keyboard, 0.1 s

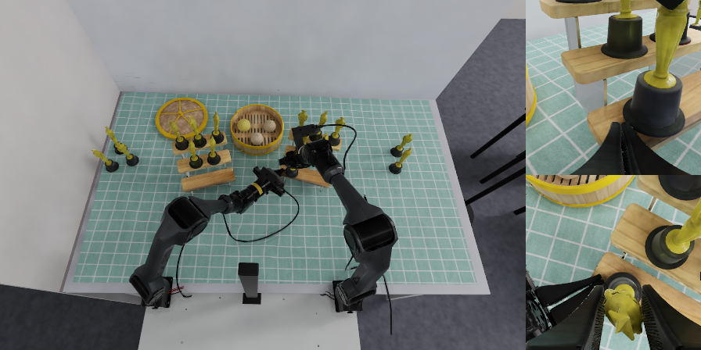R 127 853 502, -14 88 45, 96 1 26, 28. L 89 953 501, 69 27 68, 70 0 -71, 0. Camera 1022, 2 89 46, 100 -2 0

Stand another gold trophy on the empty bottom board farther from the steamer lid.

R> x7
